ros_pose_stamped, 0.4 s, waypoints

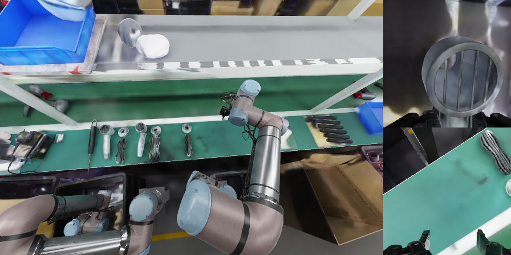R 422 -301 246, 1 0 -100, 55 84 0, 69. L -26 594 -224, 18 -5 -98, 98 13 17, 36. Camera 72 4 988, 39 -9 -92, -9 -99 6
right_pose: {position: {x: 0.4221, y: -0.3012, z: 0.2461}, orientation: {x: 0.286, y: 0.958, z: -0.001, w: 0.004}}
right_gripper: {position: 0.0687}
left_pose: {position: {x: -0.0260, y: 0.5941, z: -0.2238}, orientation: {x: 0.657, y: 0.748, z: 0.040, w: 0.086}}
left_gripper: {position: 0.0356}

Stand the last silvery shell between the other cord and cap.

right_pose: {position: {x: 0.4221, y: -0.3010, z: 0.2458}, orientation: {x: 0.286, y: 0.958, z: -0.001, w: 0.004}}
right_gripper: {position: 0.0688}
left_pose: {position: {x: -0.0419, y: 0.5600, z: -0.1220}, orientation: {x: 0.623, y: 0.777, z: 0.044, w: 0.074}}
left_gripper: {position: 0.0002}
